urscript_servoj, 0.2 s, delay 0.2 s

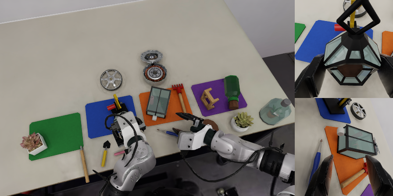R joints -26 -68 55 -17 11 1 -4, 305 -88 76, 70 62 -36, 63 -30 71, 50. L joints -22 10 -28 -18 -53 40 74, 339 79 72, 83 21 -51, 25 -97 0, 64. Camera 68 60 712, 47 -10 -88, -20 -98 0
servoj([-0.4533, -1.1839, 0.9660, -0.3008, 0.1851, 0.0098, -0.0687]) # right
rq_move(101) # right
servoj([-0.3831, 0.1767, -0.4933, -0.3161, -0.9216, 0.6956, 1.2941]) # left
rq_move(58) # left

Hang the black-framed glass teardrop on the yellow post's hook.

rq_move(100) # right
servoj([-0.4000, 0.1520, -0.5251, -0.2796, -0.8847, 0.6696, 1.2846]) # left
rq_move(185) # left
